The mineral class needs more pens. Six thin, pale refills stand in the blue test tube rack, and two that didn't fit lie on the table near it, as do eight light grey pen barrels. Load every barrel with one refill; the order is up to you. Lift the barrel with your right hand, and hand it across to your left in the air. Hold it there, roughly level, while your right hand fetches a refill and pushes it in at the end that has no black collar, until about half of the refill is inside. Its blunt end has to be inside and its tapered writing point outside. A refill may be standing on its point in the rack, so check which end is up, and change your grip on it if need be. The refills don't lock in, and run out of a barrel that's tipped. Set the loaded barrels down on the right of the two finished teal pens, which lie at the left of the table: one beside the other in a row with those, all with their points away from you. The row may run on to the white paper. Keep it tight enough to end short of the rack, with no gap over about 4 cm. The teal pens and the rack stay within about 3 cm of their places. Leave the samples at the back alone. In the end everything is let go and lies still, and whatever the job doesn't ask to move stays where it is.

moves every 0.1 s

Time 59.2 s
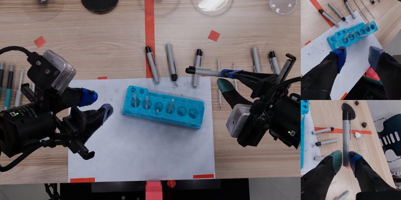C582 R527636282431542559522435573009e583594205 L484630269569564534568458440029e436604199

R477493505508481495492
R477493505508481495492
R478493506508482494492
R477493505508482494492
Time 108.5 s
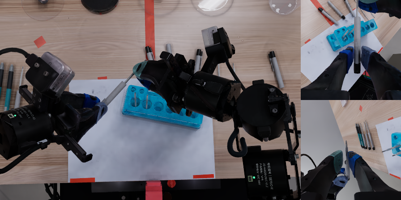C582 R494629282419546536536588469007e544612209 L483629268569565533568458440009e436603199

R509496499500501500513e511500499
R518494498
R529496499502499496505 L497503501500498501492
R536499498502498492500 L494505501501496502492
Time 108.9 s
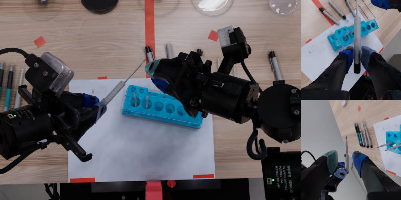C582 R499627281419546536537588469021e549612209 L483630268568565533569459440009e436603199

R535500500503499492500 L494505500501496502492
R532506501504497490500e514498501 L490508499501493503492
R533515502505495486500e515497503 L485512500502489505492
R528513504504497488500 L488511499501491504492
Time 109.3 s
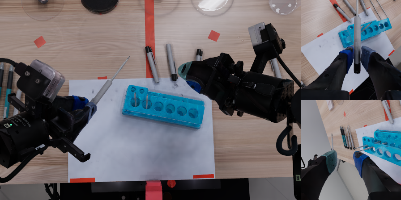C582 R514631281425557535552582477024e557610209 L478634268559568543578465448009e438603193

R528513504504497488500 L487511499501490505492
R531516504505495486500 L482514500503488507492
R527514504504497488500 L485513498501490505492
R527513504504497488500 L485513498501490504492
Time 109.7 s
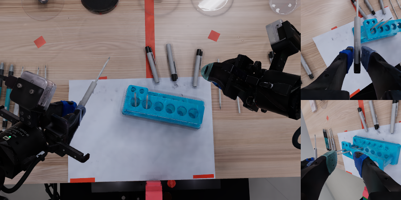C582 R523636282433566534565575484024e562609210 L472638268548571551586472457009e441602188

R531515505506496485500 L481514500503487506492
R528513505504497488500 L485514498501489505492
R527513504504496488500e518491502 L485515498500489505492
R532516505505496485500e519490501 L480517499502487507492
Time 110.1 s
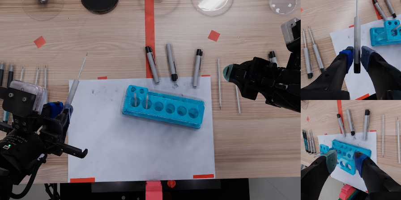C582 R536642284445575536579561494024e569606211 L464643269530572562595483473009e445601184

R526513504504497488500 L485516497501490505492
R525513503504496489500 L486520496500490505492
R531516503505495486500 L482525499502487506492
R527514503504497488500 L487523496500490504492
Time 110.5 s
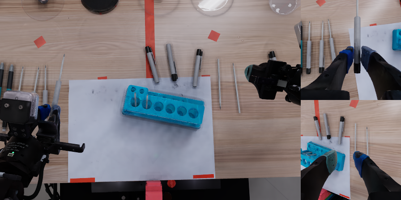C582 R547648286457581539589546503024e573603211 L457650269514572568599492488009e450602181

R523514502504496488500 L490527496499492504492
R525517501504495486500 L489532499501490505492
R523515500503497488500 L492531498500492503492
R522515500503496488500 L496523498500495502492
